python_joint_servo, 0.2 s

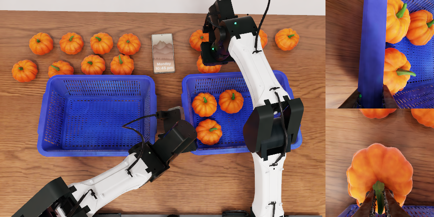R joints 13 136 129 -69 0 5, 506 -131 110, 24 6 -97, 13 -99 -2, 6. L joints -52 89 44 -1 -6 -62, 268 -49 92, 53 -45 -72, 6 -82 56, 17. Camera 46 35 896, 35 -1 -94, 1 -100 1
right.servo_j([0.233, 2.377, 2.255, -1.207, -0.002, 0.094])
right.gripper.move(0.006)
left.servo_j([-0.914, 1.550, 0.774, -0.021, -0.109, -1.074])
left.gripper.move(0.017)

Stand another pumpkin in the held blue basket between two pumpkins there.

right.servo_j([0.212, 2.069, 2.042, -1.174, 0.005, 0.103])
right.gripper.move(0.000)
left.servo_j([-0.912, 1.553, 0.780, -0.037, -0.107, -1.077])
left.gripper.move(0.000)
